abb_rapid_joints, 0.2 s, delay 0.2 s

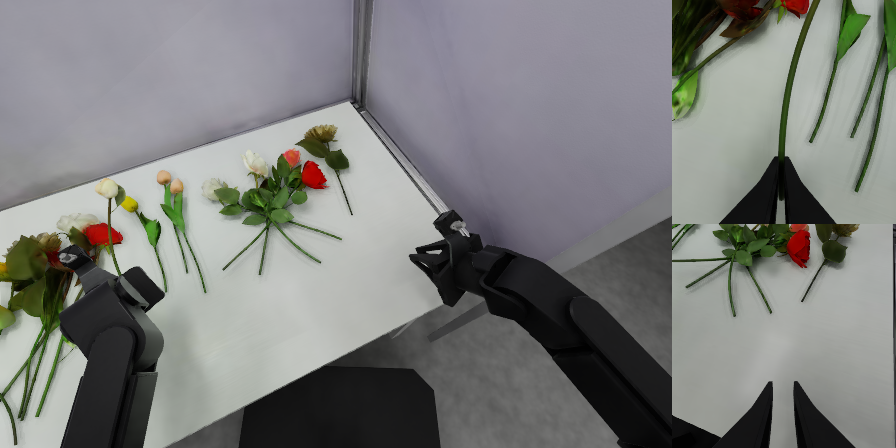R joints 5 32 25 -113 -27 14 43, 433 -116 131, 53 56 -64, 72 -69 0, 16. L joints -18 -10 7 113 3 45 -69, 359 382 83, 34 40 -85, 74 -67 -3, 4. Torso joints 32. Base. Camera 220 26 607, 50 1 -87, 3 -100 1
T_ROB_R: MoveAbsJ [5.0,32.2,25.2,-113.0,-27.3,13.7,42.6], vmax, fine, tool0;
T_ROB_R: g_MoveTo 16.1;
T_ROB_L: MoveAbsJ [-17.5,-9.9,6.6,113.0,3.0,44.9,-68.8], vmax, fine, tool0;
T_ROB_L: g_MoveTo 4.2;
Set_torso [31.9];
Set_base [0.0,0.0,0.0];

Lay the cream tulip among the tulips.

T_ROB_R: g_MoveTo 16.4;
T_ROB_L: MoveAbsJ [-7.1,-4.6,3.8,102.2,-1.4,49.4,-70.1], vmax, fine, tool0;
T_ROB_L: g_MoveTo 0.0;
